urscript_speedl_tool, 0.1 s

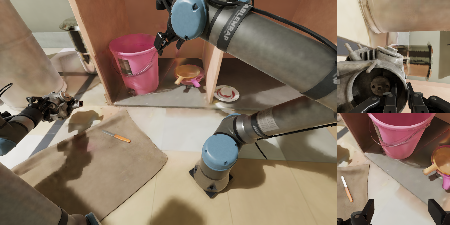R -9 282 623, -28 88 39, 82 0 58, 87. L -621 495 574, -12 19 97, -8 -98 19, 18. Camera 692, -2 72 69, 100 3 0

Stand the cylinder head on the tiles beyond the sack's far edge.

speedl(in_tool([0.000, 0.000, 0.000, 0.00, 0.00, 0.00]), a=5) # right
rq_move(1) # right
speedl(in_tool([0.035, -0.054, 0.055, 0.21, 0.20, 0.07]), a=5) # left
rq_move(255) # left
